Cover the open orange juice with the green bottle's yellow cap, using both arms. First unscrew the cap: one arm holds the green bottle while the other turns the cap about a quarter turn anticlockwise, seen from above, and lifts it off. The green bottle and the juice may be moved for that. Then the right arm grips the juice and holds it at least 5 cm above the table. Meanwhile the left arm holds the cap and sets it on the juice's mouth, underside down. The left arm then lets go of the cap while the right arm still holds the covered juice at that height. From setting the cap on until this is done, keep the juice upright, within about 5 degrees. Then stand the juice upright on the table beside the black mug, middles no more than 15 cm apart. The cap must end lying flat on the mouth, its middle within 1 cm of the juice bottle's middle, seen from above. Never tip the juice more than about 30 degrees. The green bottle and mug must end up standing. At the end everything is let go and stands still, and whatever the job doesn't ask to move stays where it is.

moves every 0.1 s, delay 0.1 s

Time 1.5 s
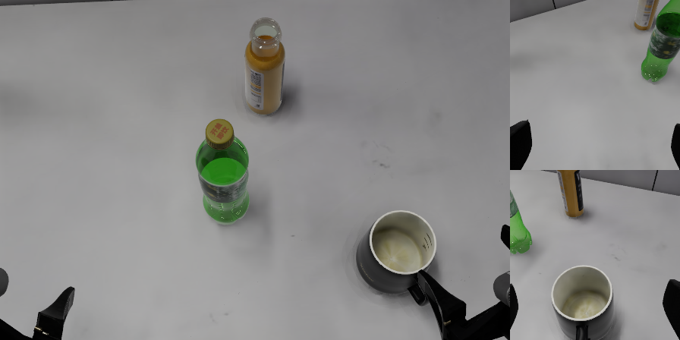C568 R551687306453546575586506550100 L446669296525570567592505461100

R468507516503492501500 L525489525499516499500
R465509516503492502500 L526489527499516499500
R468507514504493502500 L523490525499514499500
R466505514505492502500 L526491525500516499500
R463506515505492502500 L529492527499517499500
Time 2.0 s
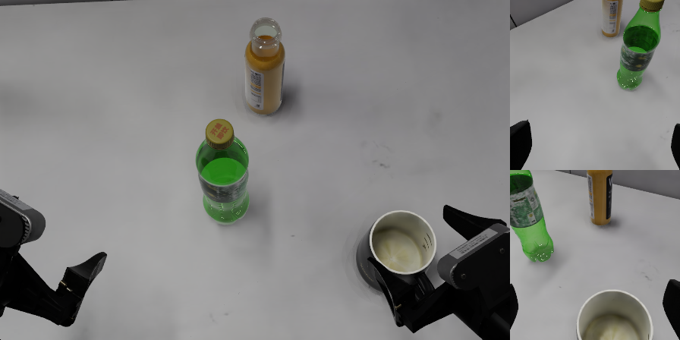C568 R539691311445543571581506559100 L454666306538571559582503443100

R467505514504493502500 L526493523499515499500
R465505514505493503500 L527494523499516498500
R462507514506493503500 L529496524499518498500
R466505512506494503500 L527495520499517498500
R465506512506494503500 L528496521499517498500
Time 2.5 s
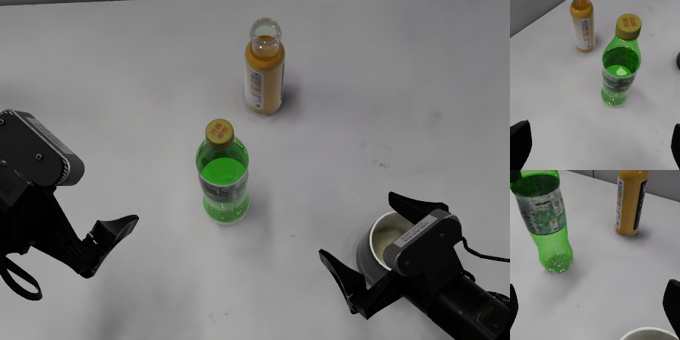C568 R526696315438540567575505566100 L463665316549572549570502429100

R464508512506494503500 L530497522499518498500
R468508511506495502500 L527497520499516498500
R470507510506495502500 L525498517500516498500
R473506509506496502500 L523498514500514497500
R475506508505496503500 L521498513500513497500
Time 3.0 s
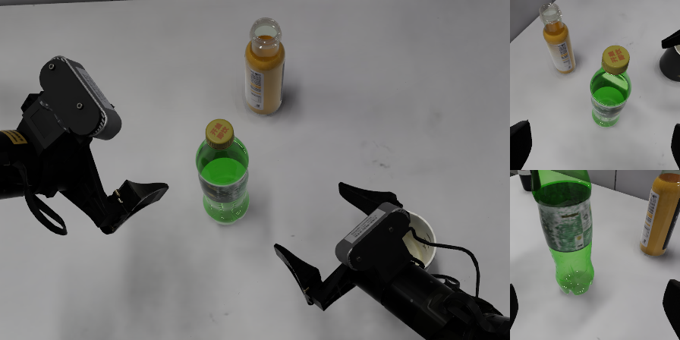C568 R514700318432535565570503571100 L471665326558572538555500416100

R479505506505496502500 L519498510500511497500
R483504505504497502500 L516498508500510498500
R485504503504497502500 L514498505500508498500
R486503502504497501500 L513498504499507498500
R487502502503497501500 L512498503499506498500
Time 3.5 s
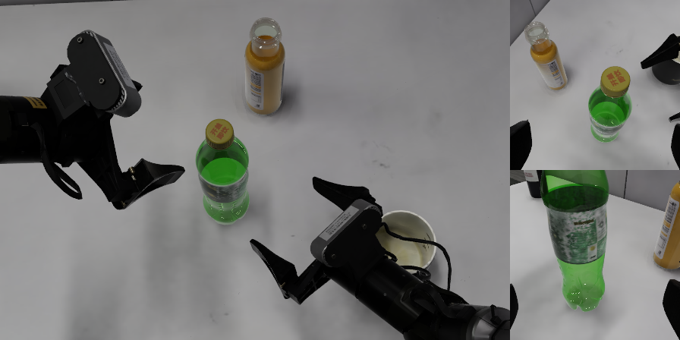C568 R508703320430530565568503573100 L475666330563571532546500411100

R488502501503497501500 L511498503499506498500
R488503501503497501500 L511498502500506498500
R489503501503498501500 L510498502500506498500
R491501500503498500500 L509497500499505498500
R494500500 L507497498499504498500
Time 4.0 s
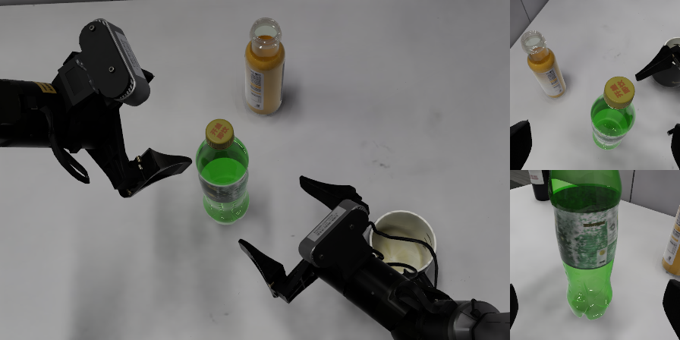C568 R504704321428528564567502574100 L477666333565570530542500409100

R497499500 L506497497499503498500
R498499500 L505498497
R498500500 L505498498
R498500500 L505498498
R498500500 L504498498
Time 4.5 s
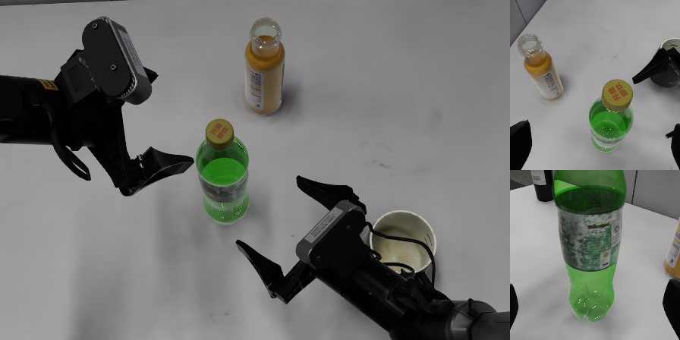C568 R504704321428528564566501575100 L478666333566570528540499408100

L503498498
L502499499
hold
hold
hold
